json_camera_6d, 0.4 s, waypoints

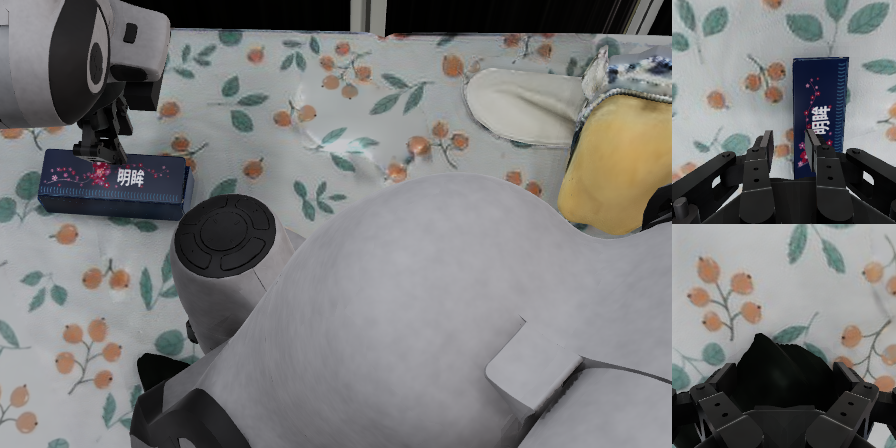R -75 157 849, 0 46 89, 86 45 -23, 85. L -239 -94 914, 1 43 90, -7 90 -42, 30. Camera 847, 0 -46 -89
{"right": {"position": [-0.075, 0.157, 0.849], "rotation": [0.506, -0.766, 0.397, 0.863, 0.451, -0.230], "gripper": 0.085}, "left": {"position": [-0.239, -0.094, 0.914], "rotation": [0.998, 0.060, -0.037, -0.070, 0.903, -0.425], "gripper": 0.030}}

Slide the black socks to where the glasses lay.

{"right": {"position": [-0.070, 0.148, 0.851], "rotation": [0.514, -0.764, 0.391, 0.858, 0.456, -0.236], "gripper": 0.085}, "left": {"position": [-0.239, -0.093, 0.917], "rotation": [0.997, 0.066, -0.033, -0.074, 0.902, -0.426], "gripper": 0.030}}
